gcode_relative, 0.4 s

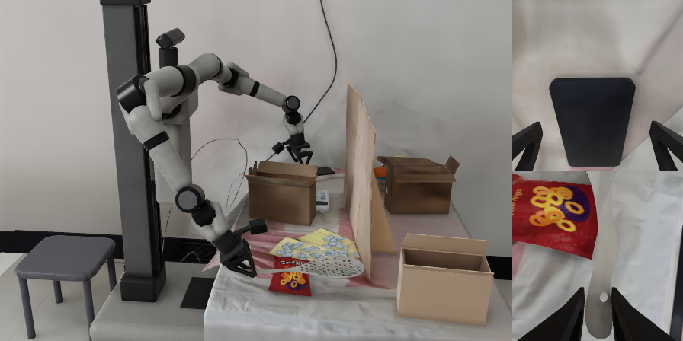R 304 -491 92, 59 11 -80, 19 -98 1, 22. L 397 475 50, 14 7 -99, -42 91 0, 88. Camera 450 -1750 826, -10 93 -34, 99 11 0

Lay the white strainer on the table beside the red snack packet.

T1 G91 G1 X-5.6 Y-38.4 Z-33.9 A0.8 B1.4 C-11.5 S0.0
T2 G91 G1 X0.0 Y0.0 Z0.0 A0.0 B0.0 C0.0 S89.9
